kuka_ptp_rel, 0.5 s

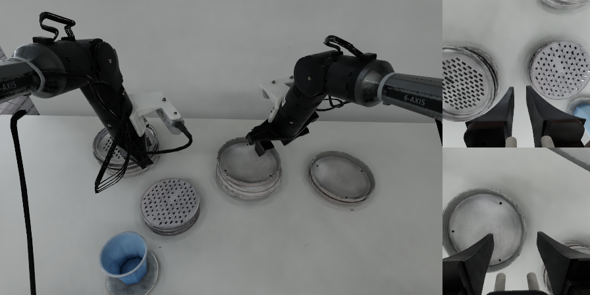R joints 26 122 -98 1 54 -3, 439 -82 88, 26 13 -96, 47 -88 1, 65. L joints -9 108 -84 -10 64 49, 383 197 99, 9 -13 -99, -84 -54 0, 16. Camera 23 48 496, 70 -3 -71, -1 -100 3

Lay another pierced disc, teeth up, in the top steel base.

R: PTP_REL {A1 4.40, A2 -7.61, A3 15.34, A4 -0.55, A5 -16.40, A6 -13.53}
R: GRIP(66.1)
L: GRIP(16.5)
